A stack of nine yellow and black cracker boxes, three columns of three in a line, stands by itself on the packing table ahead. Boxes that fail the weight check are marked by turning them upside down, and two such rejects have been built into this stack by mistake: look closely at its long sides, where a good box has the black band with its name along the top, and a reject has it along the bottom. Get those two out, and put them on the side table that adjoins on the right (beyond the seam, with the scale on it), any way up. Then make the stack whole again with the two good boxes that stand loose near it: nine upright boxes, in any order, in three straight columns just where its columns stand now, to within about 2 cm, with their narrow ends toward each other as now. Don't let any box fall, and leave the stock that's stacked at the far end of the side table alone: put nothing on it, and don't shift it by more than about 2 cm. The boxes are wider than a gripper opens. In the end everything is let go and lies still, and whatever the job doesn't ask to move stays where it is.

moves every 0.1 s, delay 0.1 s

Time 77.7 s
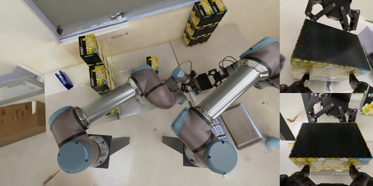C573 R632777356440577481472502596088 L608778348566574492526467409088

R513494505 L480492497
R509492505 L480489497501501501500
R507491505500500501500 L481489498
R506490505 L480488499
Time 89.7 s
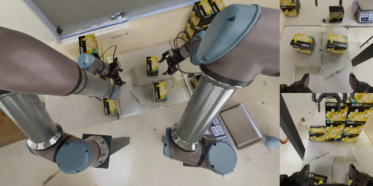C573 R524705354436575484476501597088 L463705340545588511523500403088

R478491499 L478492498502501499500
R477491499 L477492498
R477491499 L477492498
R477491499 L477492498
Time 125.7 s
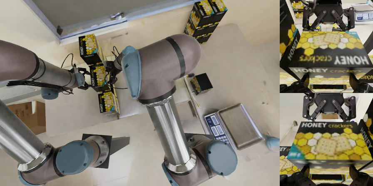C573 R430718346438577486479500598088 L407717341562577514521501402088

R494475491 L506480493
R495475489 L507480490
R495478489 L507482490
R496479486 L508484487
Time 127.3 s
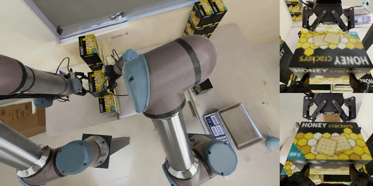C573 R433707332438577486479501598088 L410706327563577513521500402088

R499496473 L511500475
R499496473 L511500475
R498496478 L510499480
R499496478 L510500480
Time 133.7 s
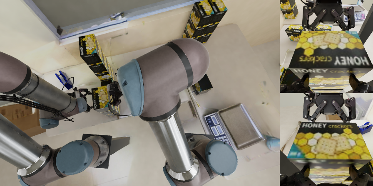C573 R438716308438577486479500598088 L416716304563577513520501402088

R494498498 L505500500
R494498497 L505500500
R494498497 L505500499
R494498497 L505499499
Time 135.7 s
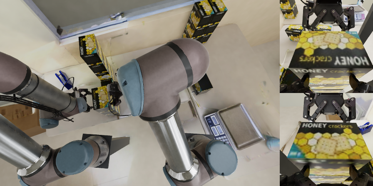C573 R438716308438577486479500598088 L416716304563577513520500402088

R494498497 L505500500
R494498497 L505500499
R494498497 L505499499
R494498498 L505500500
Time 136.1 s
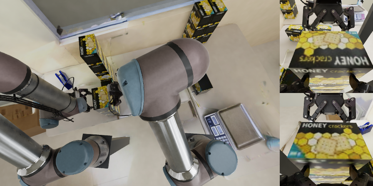C573 R439716308438577486479500598088 L416716303563577513520500402088

R494498498 L505500500
R494498497 L505500500
R494498497 L505499499
R500498499 L499500498
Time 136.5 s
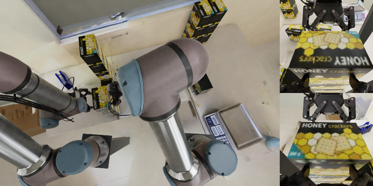C573 R438716308438577486479500598088 L416716304563577513520501402088

R505498501 L493500498
R511498502 L487500497
R515498503 L484500496
R517502506 L481504499499501499500
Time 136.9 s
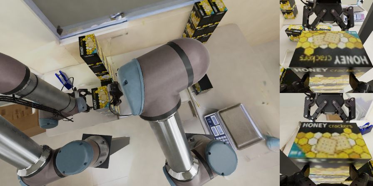C573 R439716308437577486478500598088 L415716303563576513520500402088

R516505509 L480507501499501498500
R513506509 L483508502
R510509510500501501500 L484510505498500497500
R509512511 L485512506498500497500
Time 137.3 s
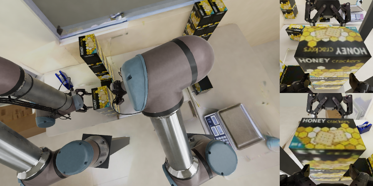C573 R443717310437577486478500598088 L410717303564576512520500402088

R508513513 L485514508498500496500
R506512513 L487513508498500497500
R504513515501500501500 L489515509498500496500
R503514515 L490516510498500496500
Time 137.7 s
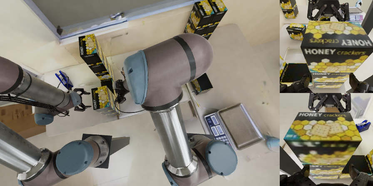C573 R445720313437576486479500598088 L407719305566574511519498402088

R502516516 L491517512498500496500
R501514514 L493515510499500497500
R500514514500500501500 L495515511499499497500
R498515514 L496516512498499497500
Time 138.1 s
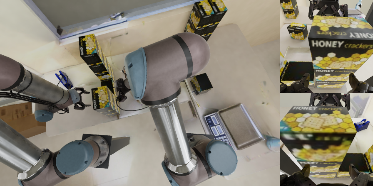C573 R446724317436576487479499598088 L405723308568572510519496402088

R497516515500500502500 L497517513498499497500
R496517515 L498518514498500497500
R496517516 L498519514498500496500
R496517516 L498519515498500496500
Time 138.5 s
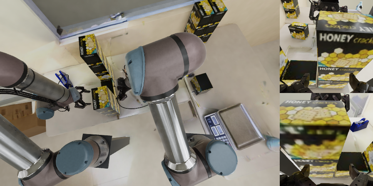C573 R445727320435575486479499598088 L404727311570571510520494402088

R495518516 L498519515498500496500
R496515514 L499517513498500497500
R496516514501500501500 L499517513498500497500
R496516514 L500517513498500497500
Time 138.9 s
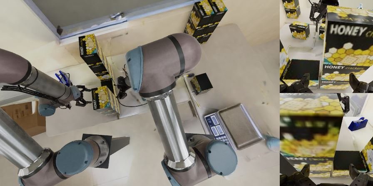C573 R444731324435575487479499598088 L403731315572569509520492402088

R495517515 L500518514498500497500
R495517516 L500519514498499496500
R494517516 L500519515498499496500
R494518516501500501500 L500519515498499496500
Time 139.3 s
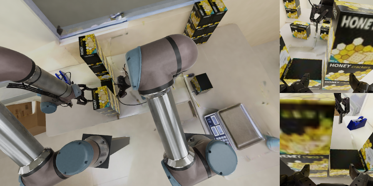C573 R443735327434574487479498598088 L403735319574567508520490402088

R495518516 L500519515498500496500
R495518516 L500519515498500497500
R496514513 L500516512498500497500
R496514513 L500516512498500497500
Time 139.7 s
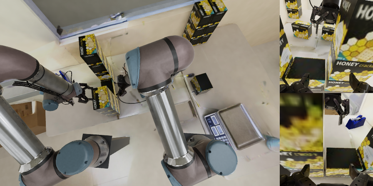C573 R442740331434574488479498598088 L403739323576565507520488403088

R495515513500499501500 L500516512498500497500
R495516514 L500517513498499497500
R495517515 L500518514498499497500
R495517515501500501500 L500519514498499496500
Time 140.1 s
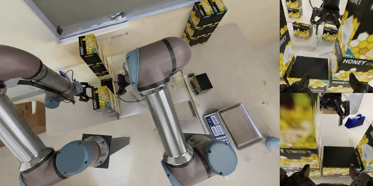C573 R441743334434574487479497598088 L403743326577563507520486403088

R495518515 L500519515498499496500
R495517515 L500519514498500496500
R495516515 L500518513498500497500
R495514513 L500516512498500497500
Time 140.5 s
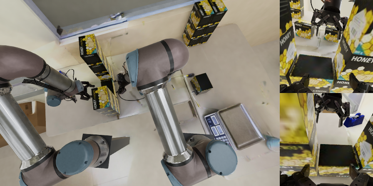C573 R439748338433573488478497598088 L402747330579561506520484403088

R495513512500500501500 L500515511498500497500
R496512511 L500513510
R496511510 L500513509
R497510509 L500512508
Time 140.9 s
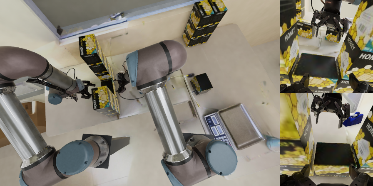C573 R438751341433573488479496598088 L402750333580559505520482404088

R497509508 L501511507499500498500
R497509507 L501510506
R498508507 L501509505
R498507506 L500508504
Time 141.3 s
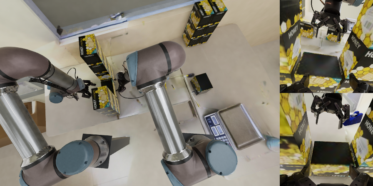C573 R438753343432573488478496598088 L402752335581558505519481404088

R498506505 L500508504499499499500
R498505505 L500507503
R498505504 L500507503
R498504504 L500506503
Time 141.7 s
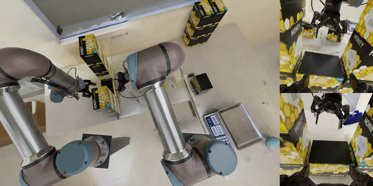C573 R437755344432573488478496598088 L402754336582558505520481404088

R499504503 L500506503499500499500
R499504503 L501505502
R499504503500500501500 L501505502
R499503503 L501505501
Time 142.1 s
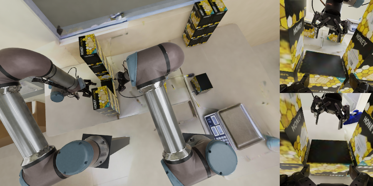C573 R437756345432573488478496598088 L402755337582557505520480404088

R499503503 L501505501
R499503503 L500505501
R499503503 L500505501500500499500
R499503503 L500504501
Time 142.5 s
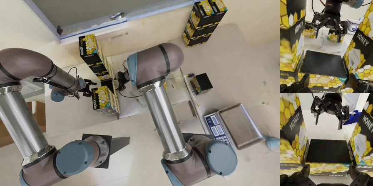C573 R437757346432572488479496598088 L402756338582557505520480404088

R499503502 L500504501
R499503502 L500504501
R499503502 L500505501
R499502502 L500504501
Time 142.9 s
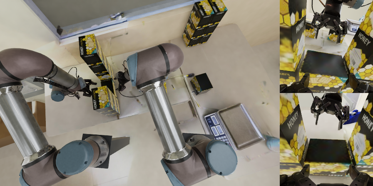C573 R436757347432572488479496598088 L402756339582556505520480404088

R499501501 L500503500
L501503499
L501502499
L501502498
L501502499
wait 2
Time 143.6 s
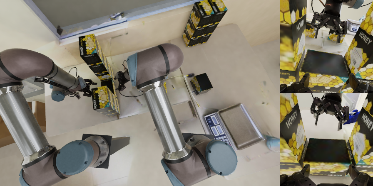C573 R436758347432572488479496598088 L402757339583556505520480404088

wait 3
R500506500 L500505500
R499512500 L501511500
R498518500 L501517500
R498521500 L502521501
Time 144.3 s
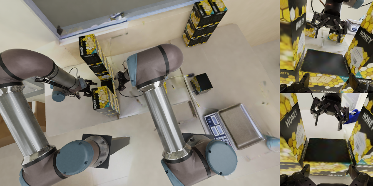C573 R436759347432572488479496598088 L403758339583556505520480404088

R498523500 L502523501
R498524500 L503524501
R497525500 L503524501
R498521500 L502521501
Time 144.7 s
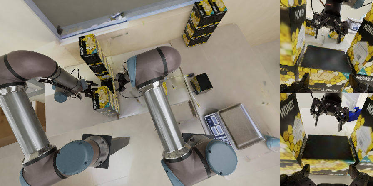C573 R435764347432572488479496598088 L403764339582556505520480404088

R497521500 L503521501
R497521500 L504521501
R496522500 L504522501
R495524499 L505523501
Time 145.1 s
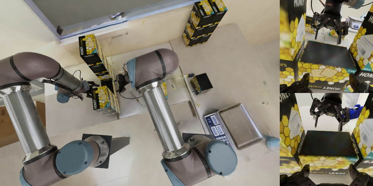C573 R435769347432572488479496598088 L404769339582556505520480404088

R495524499 L505523501
R496520499 L504519501
R494518499 L506517501
R493516499 L507516501
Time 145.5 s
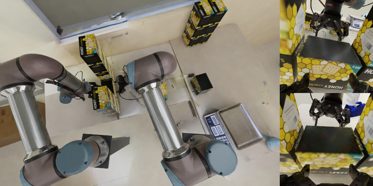C573 R433775346432572488478496598088 L405774339582556505520480404088

R494513499 L506512501
R495509500 L505509501
R496506500 L504505501
R495503499 L505503501
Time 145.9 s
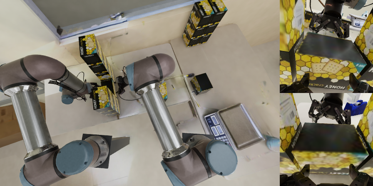C573 R432778346432572488478496598088 L406777340582556505520480404088

R494502499 L507501502
R493501499 L508501502
R492501499 L509500502
R492500499 L508500501
